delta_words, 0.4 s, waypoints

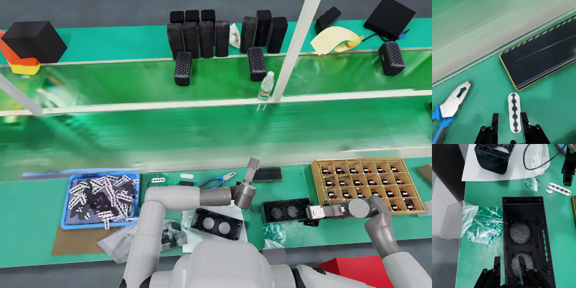R 362 1044 153, -58 81 -1, -7 -3 100, 25. L 144 1126 312, 16 90 39, 92 0 -39, 31. Camera 1177, 0 90 43, 100 0 0

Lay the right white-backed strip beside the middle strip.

R near 1 tipaway 0 open 1 L right 12 near 1 ccw 2 open 1
